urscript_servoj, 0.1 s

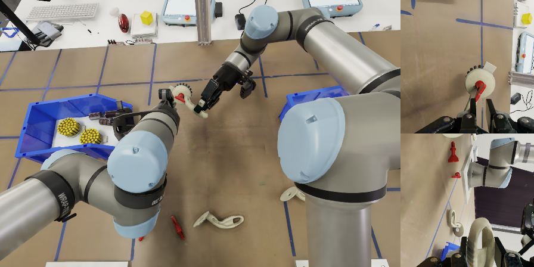R joints 96 -34 50 -34 -43 -263, 548 18 151, -73 66 -20, -20 7 98, 32. L joints -113 -97 -126 -2 107 256, 522 90 219, 73 -1 -69, 69 -2 73, 14. Camera 227 -10 687, 41 4 -91, -2 -100 -6
servoj([1.6805, -0.5932, 0.8760, -0.5859, -0.7509, -4.5831]) # right
rq_move(164) # right
servoj([-1.9696, -1.6999, -2.1952, -0.0434, 1.8627, 4.4611]) # left
rq_move(216) # left

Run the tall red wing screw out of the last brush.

rq_move(253) # right
servoj([-1.9921, -1.8201, -2.1735, 0.1130, 1.8964, 4.9894]) # left
rq_move(215) # left
